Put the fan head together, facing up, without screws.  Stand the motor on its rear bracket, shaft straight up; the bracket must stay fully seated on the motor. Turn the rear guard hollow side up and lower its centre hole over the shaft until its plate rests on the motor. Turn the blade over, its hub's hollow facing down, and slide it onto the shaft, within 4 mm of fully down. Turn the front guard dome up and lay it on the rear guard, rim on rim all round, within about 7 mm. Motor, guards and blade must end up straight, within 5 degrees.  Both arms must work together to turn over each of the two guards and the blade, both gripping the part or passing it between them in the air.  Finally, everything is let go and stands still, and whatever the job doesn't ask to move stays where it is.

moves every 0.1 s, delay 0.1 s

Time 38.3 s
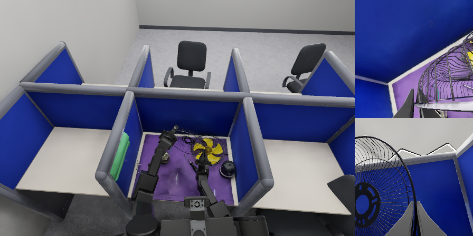C549 R543763408512440580599513496005e573789302 L487752432513557581582540459006e443764336

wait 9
L499500500500499500535
L499499500500499500535
L500500500500500500526
R497499500 L501502499499501499507
R498500500 L501502499
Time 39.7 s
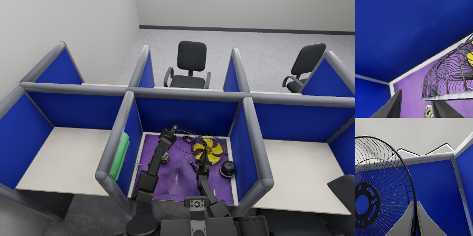C549 R545763408513441579599514494005e573789302 L487751432512556582582540460039e443763336

R498500500 L500502499
L501502499
L498496487
L494490475
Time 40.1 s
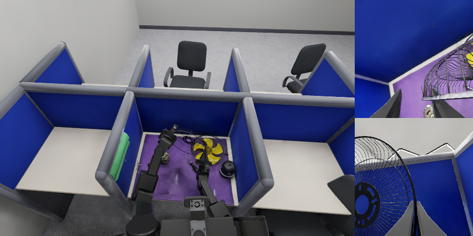C549 R544764408513441580599513494005e573789302 L486751431512557581583539460039e442764335

L489489468502499496540
L486501465501498494540
Re508498504 L491508475500499496532
R497498502494498500496e511498503 L490509477501498496513
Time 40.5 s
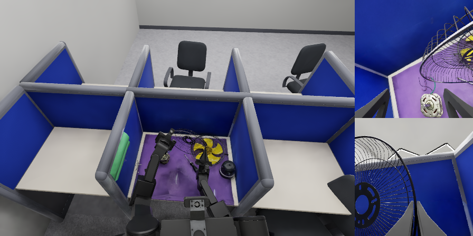C549 R545764408514441580599514493005e573789302 L483749421513557581585536461077e439768329

R490493506489494500496 L487512474500497493505
R495485502493496501496 L486513473500498494500
R495484500493496501496 L484520472499497494500
R494489501490496501496 L484516471500497493500
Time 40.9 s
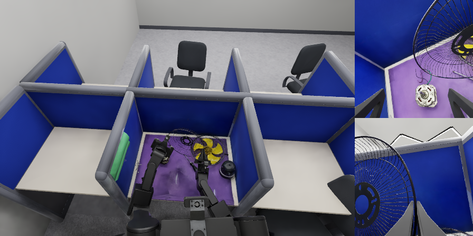C549 R541765411509456589599514497005e576788303 L478754412514555582589529465086e437774318

R496488500492496501496 L484516471500497493500e486512464
R495487500492496501496 L484517472499497493500e486511463
R495489502490496501496 L484517471500497494500
R495487502492496501496 L485516472500497493500
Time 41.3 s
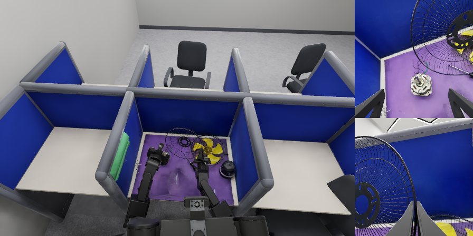C549 R538765412503474596599514501004e578788303 L472760402516553583593519470086e433779304

R494483504493496501496 L485518470499497493500
R494483505492496501496 L482516471499497493500
R494484504493497501496 L485516471499497494500
R495485504492497501496 L483517472499496495500
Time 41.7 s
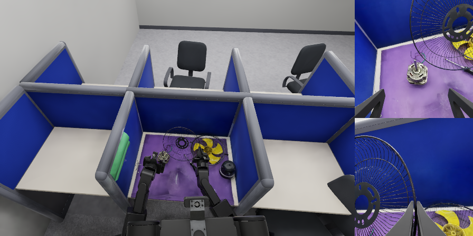C549 R535765414497491600599515505004e579787306 L466767391519552584596509473086e432783288

R494487505490496502496e507493517 L484517471500497493500
R495485505493496501496 L483517472499497493500
R493484506491495501496 L490512482498498497500
R490489507485494503496 L497502494
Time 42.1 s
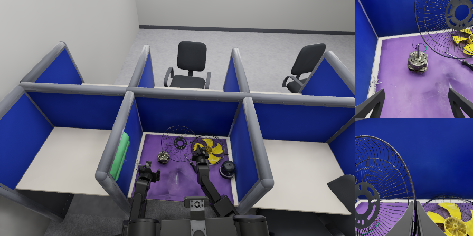C549 R532764416491508599599515507004e580785312 L461774380519551584597500478086e431784273

R488488508485494503496 L501497499
R488485510487494503496 L500497500
R484491509486494503496 L500497500
R483495509485494503496 L500498500
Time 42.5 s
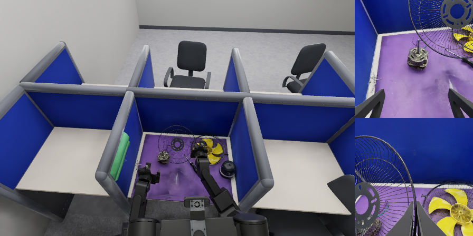C549 R528763419483533593598518511004e579780321 L460775379519551584598499478086e431783271

R477503510483494503496 L500498500
R472508511483494503496
R466512510482493504496
R468514510482494503496
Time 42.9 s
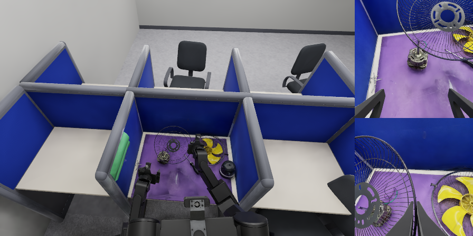C549 R520765422475554580596523515004e576775331 L460774379519551584598499478086e430783271

R468515510483494502496
R470514508484495502496
R477510505488496502496
R481509504491497502496e496485517
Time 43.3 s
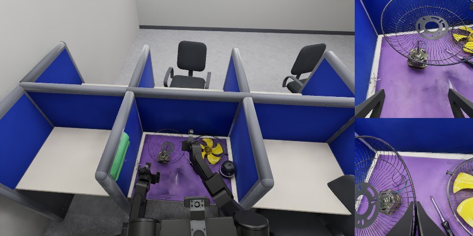C549 R510771424469570564595528516004e569769339 L460774379519551584598499478086e430783271

R484509503492498501496e499485516
R489507504494497499496
R491506503493498501496
R494504502495499501496
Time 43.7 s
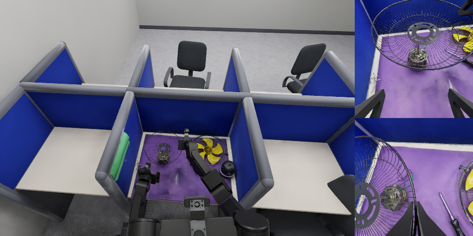C549 R504775425466576555594529517004e567765344 L460774379519551584598499478086e430783271

R492502502497500502496
R490502500497499502496e501492508
R490503500496499502496e502490509
R496502503
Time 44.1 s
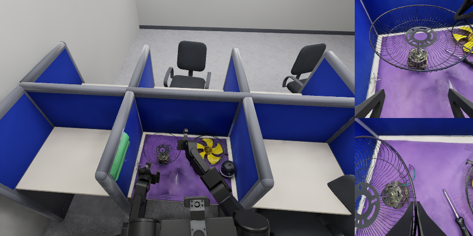C549 R501777425464579550593532517005e567763345 L460774379519551584598499478086e430783271

R499504503498500500496
R499504500
hold
R499497501
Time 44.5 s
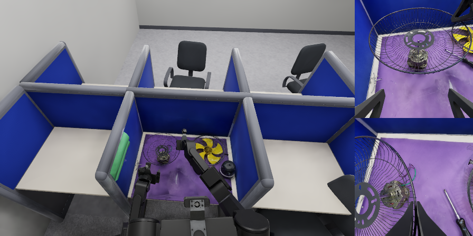C549 R501779425465580549594531517005e566762347 L460774379519551584598499478086e430783271

R498497501
R499498501
hold
hold
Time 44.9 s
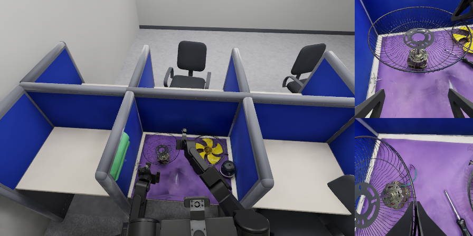C549 R501778426464579549593531517005e566761347 L460774379519551584598499478086e430783271

hold
hold
R503505503
R506510506
R508516506
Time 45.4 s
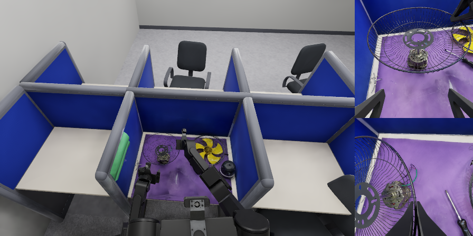C549 R500779426464579549593532518005e566761347 L460774379519551584598499478086e430783271

R510520506
R509524504
R507527501
R505525498e506503497
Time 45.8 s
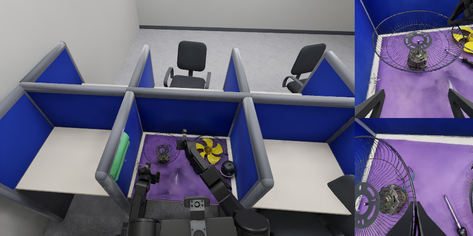C549 R501784429464578550593531518005e567761347 L460774379519551584598499478086e430783271

R504522496e506503497
R505518497
R504516498
R503516497
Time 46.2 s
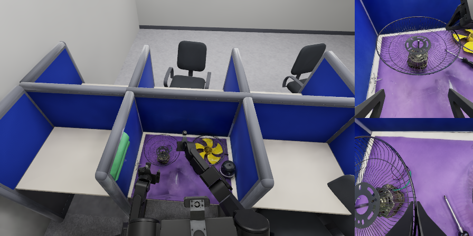C549 R501789429464579550593532518005e567761347 L460774379519551584598499478086e430783271

R502516496
R501516496
R500514496e504501499
R500511496e505500500
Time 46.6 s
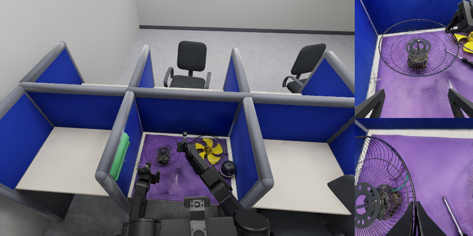C549 R501793429463579550593532517005e567762346 L460774379519551584598499478086e430783271

R503508497
R505505499
R505504500
R505504500
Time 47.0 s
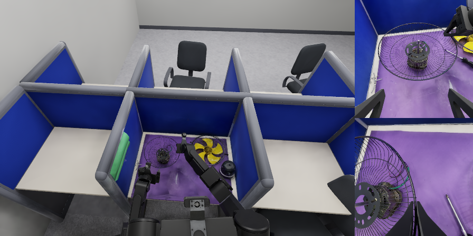C549 R501794428463579549593532518005e568762347 L460774379519551584598499478086e430783271

R503504499
R502503498
R500502499
hold
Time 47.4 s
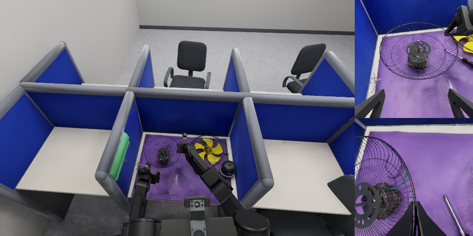C549 R502795429464579549593532517005e568762347 L460774379519551584598499478086e430783271

R500506499500500501496
R501511499
R502516498
R503516499
R502514499
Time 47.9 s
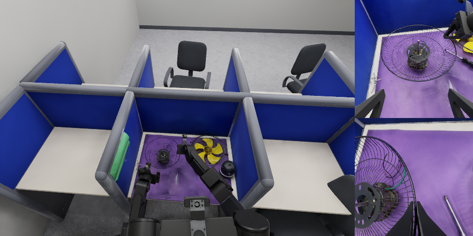C549 R502798429464579549593532518005e568763346 L460774379519551584598499478086e430783271

R500511499
R499507499
R498503499
R499502499500500501522
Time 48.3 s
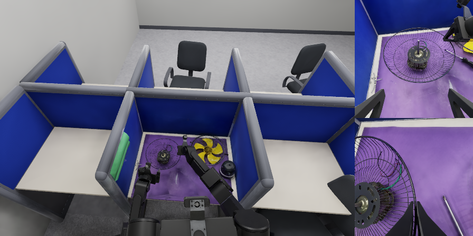C549 R502801429464579549593532518005e568763345 L460774379519551584598499478086e430783271

R499502499500500501522
R499503498499501501517
R498503498
R498502499e502498502
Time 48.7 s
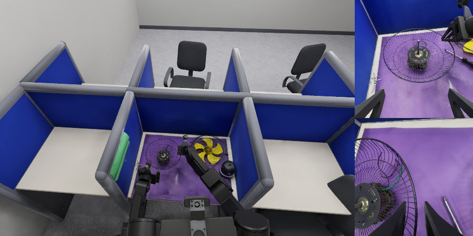C549 R503801429463579550593532517025e568763345 L460774379519551584598499478086e430783271

Re503498502
hold
R504489498
R505479496
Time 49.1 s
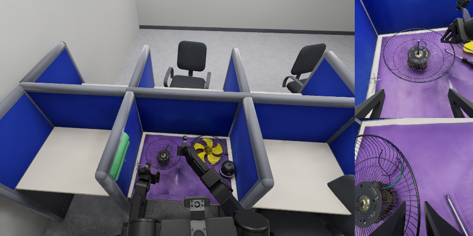C549 R502803428463579548593534516025e569763345 L460774379519551584598499478086e430783271

R505469497503499500500
R502468496503498500500
R500471498503499500540
R499472500503499500540
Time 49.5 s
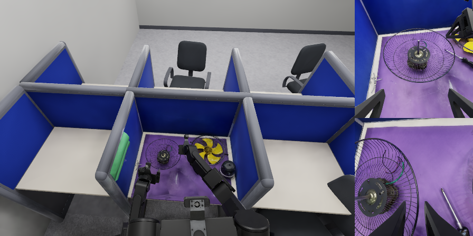C549 R504795426463580547593534515032e571763345 L460774379519551584598499478086e430783271

R499481500503499500540
R500486503504499500527
R501492502502500500515
R501494502
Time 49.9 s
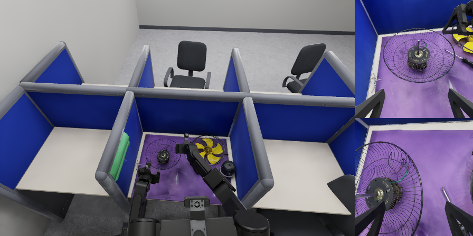C549 R504791425463580548593534516083e572763346 L460774379519551584598499478086e430783271

R500494502
R500494502
R500494502
R500495502
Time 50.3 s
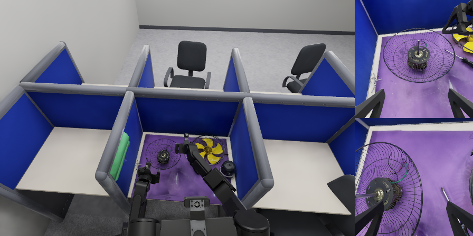C549 R504790425463579548593533516085e572763346 L460774379519551584598499478086e430783271

R500498501
hold
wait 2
R506501503500501499500e501501499
R522503511501504497500e502503497
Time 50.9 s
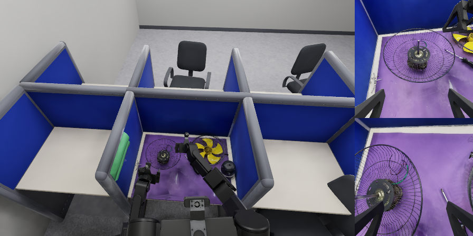C549 R504789426463579549593533517085e573762346 L460774379519551584598499478086e430783271

R545509521502508494500e503506494
R566519524499512491500e504509491
R580533518495515489500e505511489
R583543508491515489500e504513486
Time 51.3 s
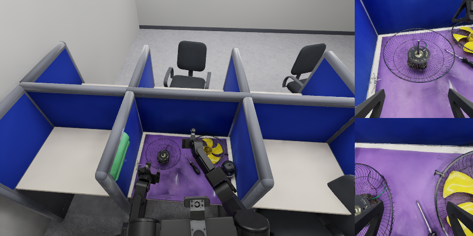C549 R522788436478578558597521509085e574764345 L460774379519551584598499478086e430783271

R579548498489513489500e503513486
R567547491488511491500e502511488
R551542486489508493500e501509490
R531532487491506497500e500507492
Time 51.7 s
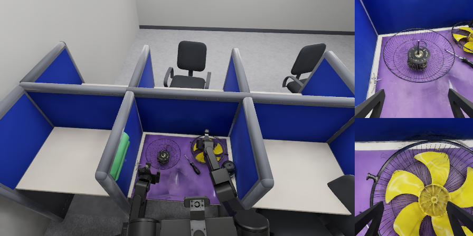C549 R551800439501585553600504492085e575767341 L460774379519551584598499478086e430783271

R513521490494503499500e499504495
R502512494497501500500
R499509495
R499509495
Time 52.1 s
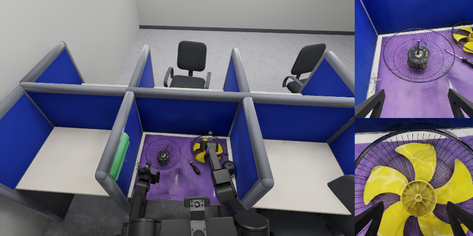C549 R557805438505587549599501488085e576768340 L460774379519551584598499478086e430783271

R499509495
R499509495
R499509495
R499506497
R499503499
hold
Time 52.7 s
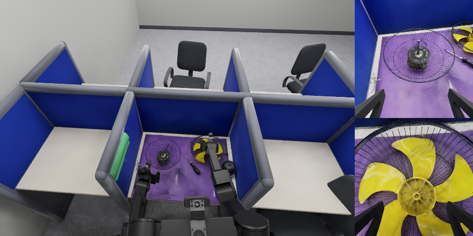C549 R558807437505588547599501488085e576769339 L460774379519551584598499478086e430783271

hold
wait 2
R501507501500499500500
R502514501
R502514500499499501500
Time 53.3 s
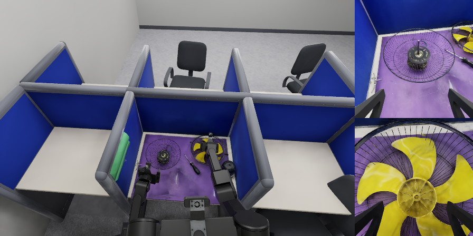C549 R558809437505588548599500489085e576769339 L460774379519551584598499478086e430783271

R500512500
R500509501
R499509500
R499506500
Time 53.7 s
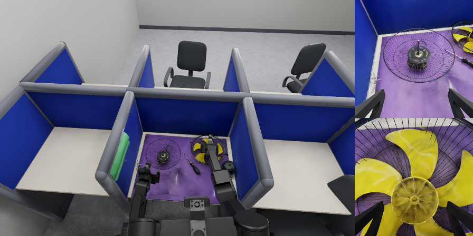C549 R559814437505588547599499490085e576769339 L460774379519551584598499478086e430783271

R498506501
R498506501
R498507500
R498505501
